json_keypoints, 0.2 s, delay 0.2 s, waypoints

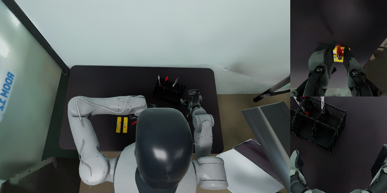R 453 -247 196, 80 13 -59, 15 -99 -1, 121. L 311 81 141, -6 0 -100, -97 -24 6, 10. Camera 29 35 1310, 36 2 -93, 3 -100 -1
{"right": {"points": [357.6, -262.3, 267.0, 442.7, -177.4, 196.9, 463.9, -316.4, 195.5]}, "left": {"points": [318.2, 80.7, 261.2, 296.4, 77.4, 142.3, 325.9, 84.8, 140.6]}}

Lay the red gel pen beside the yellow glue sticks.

{"left": {"points": [283.6, 87.7, 255.5, 290.6, 93.1, 135.4, 307.9, 83.3, 137.6]}}
